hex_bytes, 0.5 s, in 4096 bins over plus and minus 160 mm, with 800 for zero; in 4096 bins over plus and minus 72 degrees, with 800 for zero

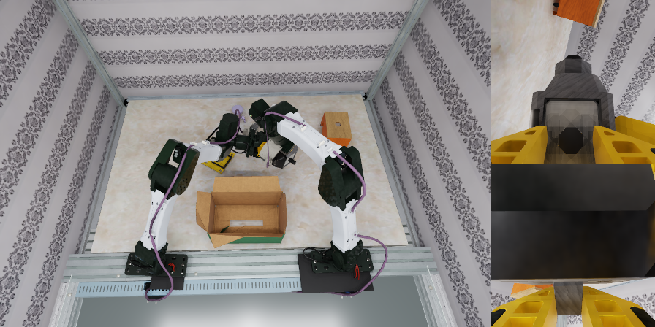R 137 801 534, 35 89 30, -71 4 70, 15. L 82 847 551, 98 20 -4, 20 -95 26, 31. Camera 956, -1 87 49, 100 1 0

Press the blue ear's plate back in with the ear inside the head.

8187CB82381F7E880FFFF8D47FA5D77FE8067FFA90
